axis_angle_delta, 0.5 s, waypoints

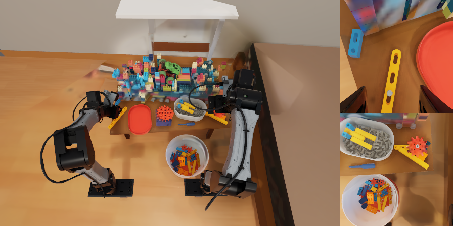R 274 -272 609, 48 0 -88, 1 -100 1, 98. L 401 244 383, 59 -26 -77, -35 -94 5, 48. Camera -122 -49 1233, 50 -1 -86, -1 -100 0

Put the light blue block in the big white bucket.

right position: 0.0 0.0 0.0
left position: 4.3 4.6 -1.5; rotation: -0.39 -0.76 -0.52 6.8; gripper: 4.7
